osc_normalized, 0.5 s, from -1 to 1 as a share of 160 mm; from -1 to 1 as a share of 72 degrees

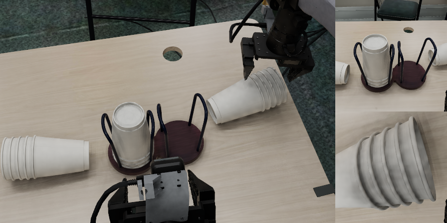R 424 -238 111, -1 9 -100, -21 -97 -8, 94. L 163 45 246, 93 -5 -36, -6 -100 0, 94. Camera -94 82 819, 55 -11 -83, -19 -98 0

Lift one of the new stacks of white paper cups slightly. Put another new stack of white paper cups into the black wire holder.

[0.009, -0.027, 0.012, -0.057, 0.000, 0.554, -1.00, -0.022, -0.004, 0.006, 0.004, -0.010, -0.013, -1.00]
